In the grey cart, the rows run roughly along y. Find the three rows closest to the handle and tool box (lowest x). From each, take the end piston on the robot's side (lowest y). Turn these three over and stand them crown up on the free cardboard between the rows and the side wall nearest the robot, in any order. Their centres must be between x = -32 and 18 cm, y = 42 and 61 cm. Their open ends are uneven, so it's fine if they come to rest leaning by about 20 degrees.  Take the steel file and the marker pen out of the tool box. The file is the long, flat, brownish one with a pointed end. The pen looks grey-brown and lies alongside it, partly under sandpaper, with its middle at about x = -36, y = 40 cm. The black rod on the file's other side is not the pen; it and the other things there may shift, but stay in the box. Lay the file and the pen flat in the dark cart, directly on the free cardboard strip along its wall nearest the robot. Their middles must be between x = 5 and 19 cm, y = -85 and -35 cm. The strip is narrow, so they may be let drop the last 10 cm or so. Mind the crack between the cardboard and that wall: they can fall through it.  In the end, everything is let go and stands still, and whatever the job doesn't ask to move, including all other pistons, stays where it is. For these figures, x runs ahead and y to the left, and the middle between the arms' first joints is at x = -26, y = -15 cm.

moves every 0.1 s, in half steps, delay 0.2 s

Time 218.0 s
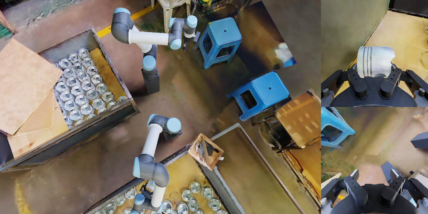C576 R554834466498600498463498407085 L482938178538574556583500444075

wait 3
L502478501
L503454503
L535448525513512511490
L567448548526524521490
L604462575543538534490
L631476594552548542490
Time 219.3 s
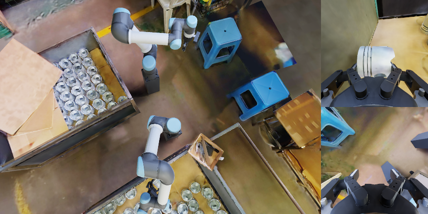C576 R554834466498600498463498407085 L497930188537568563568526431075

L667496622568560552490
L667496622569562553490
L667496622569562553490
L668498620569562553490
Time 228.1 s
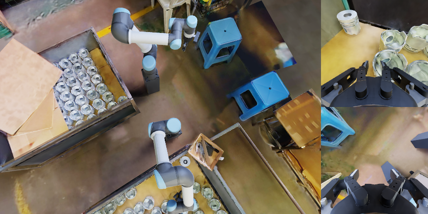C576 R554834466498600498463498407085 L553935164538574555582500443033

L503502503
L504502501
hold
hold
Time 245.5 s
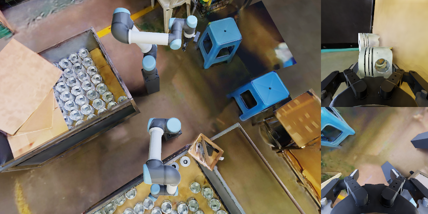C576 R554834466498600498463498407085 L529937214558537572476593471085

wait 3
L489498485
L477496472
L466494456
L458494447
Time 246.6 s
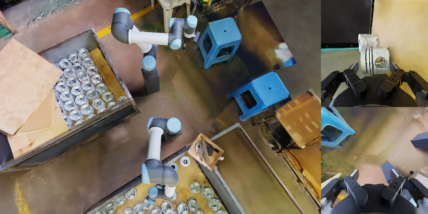C576 R554834466498600498463498407085 L524936207558538572477593470085

L499404454485484488500
L528402446470470478500
L559428442454456465486
L582454438444446457486
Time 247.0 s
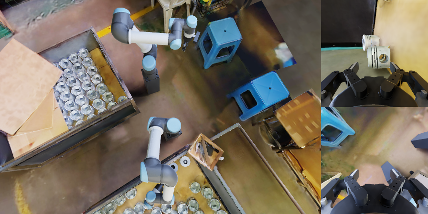C576 R554834466498600498463498407085 L520928201558538572478592468085

L598476437438442450486
L607490437434438448490
L611498436433436446485
L613502437431436445486
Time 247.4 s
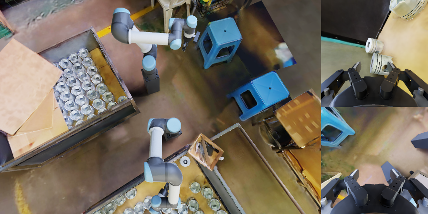C576 R554834466498600498463498407085 L529921194550545574502585447071

L613504437431436445486
L614504435431436447490
L613506437431436447475
L615506438431436447476
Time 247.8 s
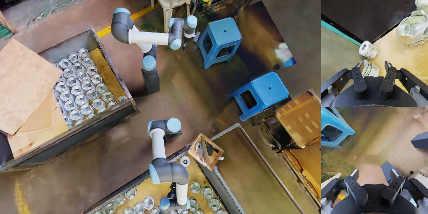C576 R554834466498600498463498407085 L542921187542555572535563431057

L614506440432436448476
L611506441432438448490
L598504448443446454490
L583502458451454461500
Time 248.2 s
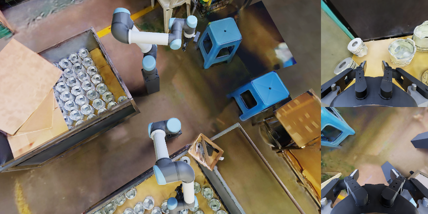C576 R554834466498600498463498407085 L555922179538567564565531430037

L559502471467468474500
L539500483479480483500
L523500492488488491500
L512500496495494496500
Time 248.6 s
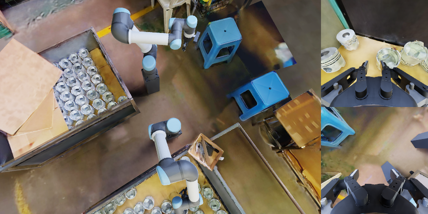C576 R554834466498600498463498407085 L565922173537573557581505441033

L507500498
L506500500
L504500500
hold
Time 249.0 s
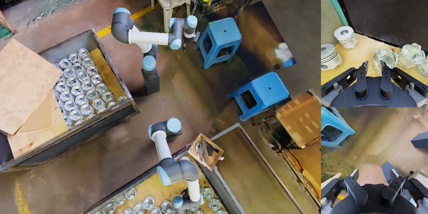C576 R554834466498600498463498407085 L566922173537574555583500444033

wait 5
L505518509
L509534516500502500500
L515546523
L516554530
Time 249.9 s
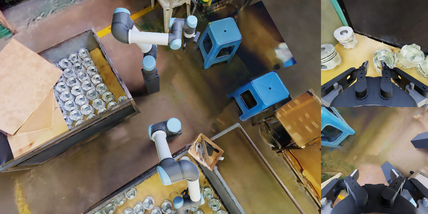C576 R554834466498600498463498407085 L567923173537574555583500444033

L518552531
L517550533
L518546531
L518544531
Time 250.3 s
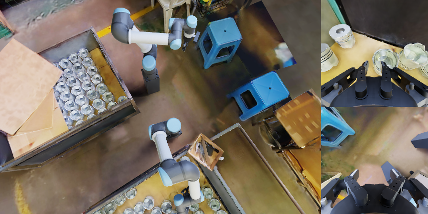C576 R554834466498600498463498407085 L569928175538575555582500443033

L516542530
L516542530
L512532524
L508524518
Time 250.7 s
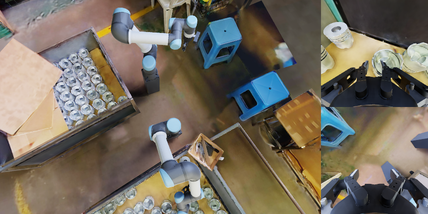C576 R554834466498600498463498407085 L572933179538575555582500443033

L504514512
L501510509
L500506506
L499502504
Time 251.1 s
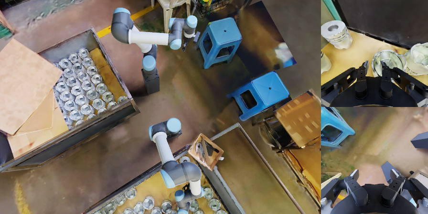C576 R554834466498600498463498407085 L573936180538575555582500443033

hold
hold
hold
hold
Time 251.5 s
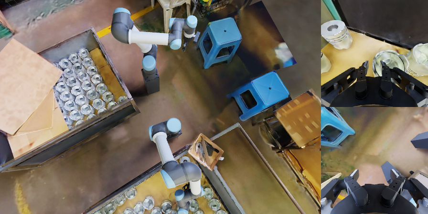C576 R554834466498600498463498407085 L573937181538574556582501443033

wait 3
L500498496
L500498496
L500498496500502500467
L501498498500502500467
L501498498500502500467
hold
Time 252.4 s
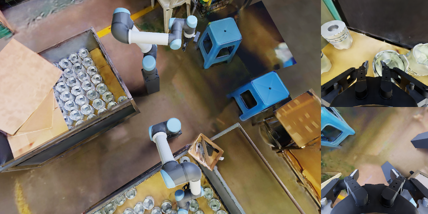C576 R554834466498600498463498407085 L573937181538574555582500443032

L500500500500500500481
L500500500500500500488
L502500501501500498488
L502500501501500498488
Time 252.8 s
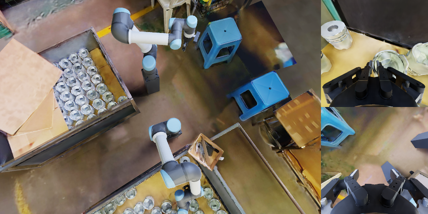C576 R554834466498600498463498407085 L573936181538574555582500443011

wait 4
L493478502
L488456504
L458432498505506521490
L430416492509512538490
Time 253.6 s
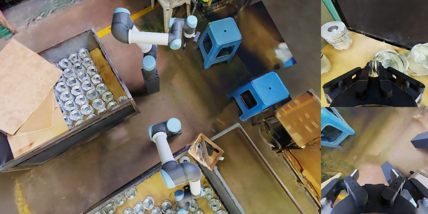C576 R554834466498600498463498407085 L573936181539574555582500443011

L399416484513522561490
L377420475517528578490
L364426470519532589490
L355430469518534595490
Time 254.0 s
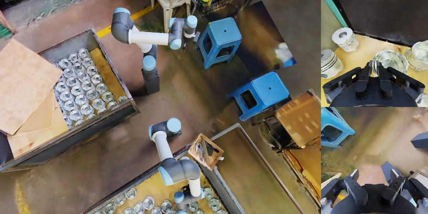C576 R554834466498600498463498407085 L566927180531576557579513439011

L354438473517536599490
L356446478514538600490
L358460489508540600490
L363472498504542600490
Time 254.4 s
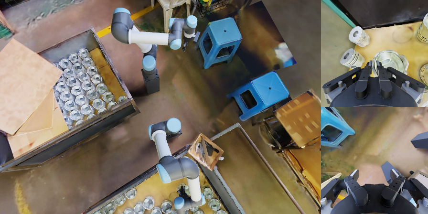C576 R554834466498600498463498407085 L549920177509579560558545432011

L368490513497544600490
L373506523491544600490
L380524539485544599490
L385538552478544599490
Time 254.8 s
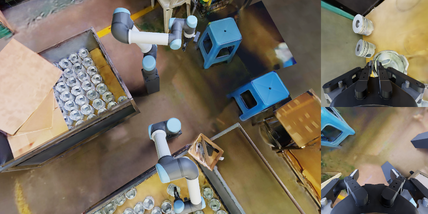C576 R554834466498600498463498407085 L533916177487577563522564427011

L390550562475544597490
L392558567473542597490
L403570567473540590490
L411578564474536582490
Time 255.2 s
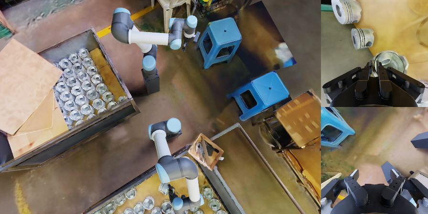C576 R554834466498600498463498407085 L519920182468572562482559422011

L434584547480526561490
L457586533488516541490
L475574520493508523490
L487562512497502514490
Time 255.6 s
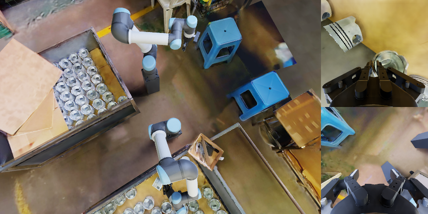C576 R554834466498600498463498407085 L508929189455565561452540422011

L493542508499500508490
L496526505
L496514505
L497508503
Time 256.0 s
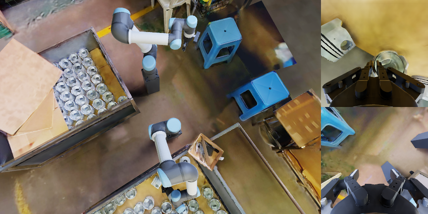C576 R554834466498600498463498407085 L506936190452563560448535422011

L497504501
hold
hold
hold
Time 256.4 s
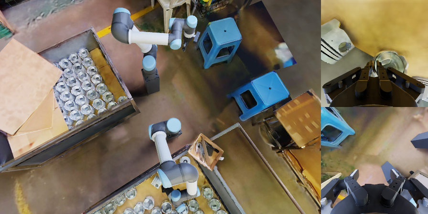C576 R554834466498600498463498407085 L506938191451563561447534422011

hold
hold
hold
hold
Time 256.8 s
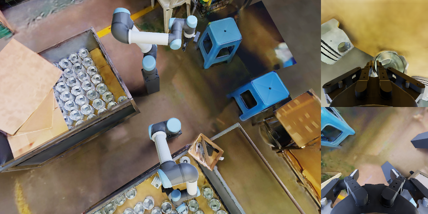C576 R554834466498600498463498407085 L506938191450563560448534422011

L499500502501500498521
L499500502501500498521
L499500502501500498521
L500500500500500500521
L500500500500502500512
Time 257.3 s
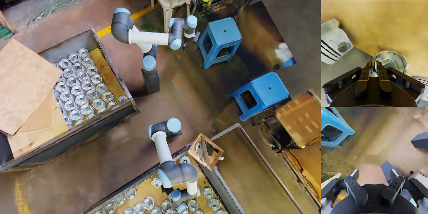C576 R554834466498600498463498407085 L506938191450563560448534422016

hold
hold
hold
hold
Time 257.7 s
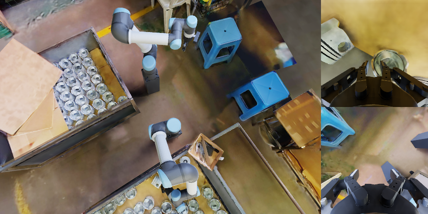C576 R554834466498600498463498407085 L506938191451562561448534422033

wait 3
L517490485
L531482471
L548470454501494492500
L559462442504488484500
L553462441509474465500
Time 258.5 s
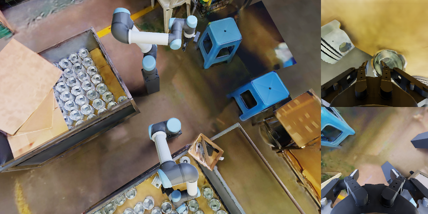C576 R554834466498600498463498407085 L507937189451563561447534422033

L544460442514462448500
L533462444517452434516
L525464447521446424516
L512468453520444417516
